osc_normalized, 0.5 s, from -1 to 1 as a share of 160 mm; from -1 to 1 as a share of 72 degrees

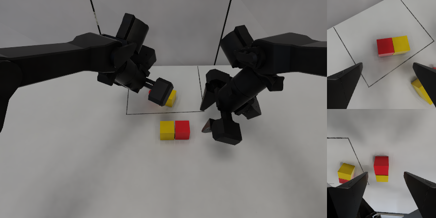R 386 -111 96, 8 43 -90, -100 5 -7, 62. L 495 41 93, 43 -27 -86, -54 -84 -1, 86. Camera 73 -5 538, 62 0 -79, -2 -100 -1

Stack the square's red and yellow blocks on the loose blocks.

[-0.268, -0.657, 0.283, -0.007, -0.143, -0.199, -0.45, 0.128, -0.192, -0.102, 0.000, 0.004, 0.088, -1.00]
